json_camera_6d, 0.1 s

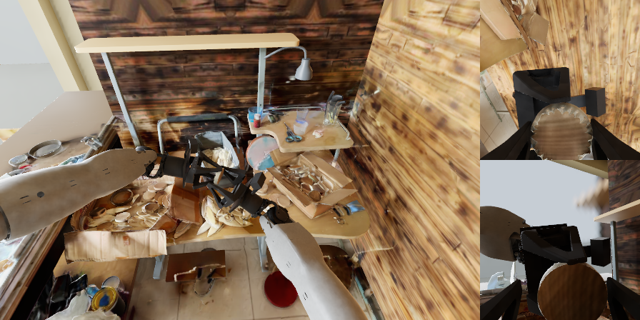R -64 50 676, -80 -60 -9, 37 -60 71, 71. L -66 41 681, 98 18 9, 19 -63 -75, 49. Base. Camera 733, -1 -77 -64
{"right": {"position": [-0.064, 0.050, 0.676], "rotation": [0.483, -0.532, -0.695, 0.367, -0.598, 0.713], "gripper": 0.071}, "left": {"position": [-0.066, 0.041, 0.681], "rotation": [0.079, -0.753, 0.653, 0.192, -0.632, -0.751], "gripper": 0.049}, "base": [0.000, 0.000, 0.000]}

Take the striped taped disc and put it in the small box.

{"right": {"position": [-0.065, 0.043, 0.678], "rotation": [0.482, -0.530, -0.698, 0.374, -0.596, 0.711], "gripper": 0.072}, "left": {"position": [-0.066, 0.041, 0.681], "rotation": [0.078, -0.753, 0.653, 0.192, -0.632, -0.751], "gripper": 0.041}, "base": [0.000, 0.000, 0.000]}
